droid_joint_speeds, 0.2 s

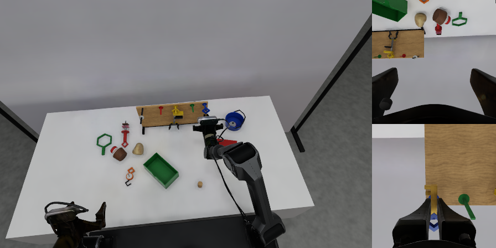R joints 18 132 -63 29 -55 -13, 534 -162 164, 98 -1 -19, 1 100 1, 9. L joints -4 -2 -27 -1 63 4, 110 295 303, 86 -8 -50, 9 100 1, 99. Camera -89 -33 1042, 56 -3 -83, -8 -100 -2

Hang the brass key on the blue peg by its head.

[-0.04, 0.07, -0.15, -0.02, 0.08, -0.03, 1.00, 0.00, 0.00, 0.00, 0.00, 0.00, 0.00, 0.00]
